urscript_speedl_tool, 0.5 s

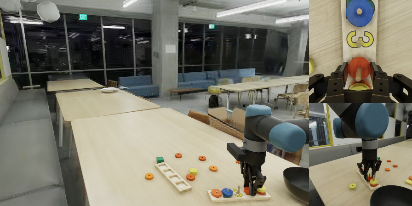R 342 473 647, 0 100 -1, -7 1 100, 33. Camera 509, 0 23 97, 100 1 0

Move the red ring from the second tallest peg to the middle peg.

speedl(in_tool([0.000, 0.000, -0.088, 0.00, 0.00, 0.00]), a=5)
rq_move(254)
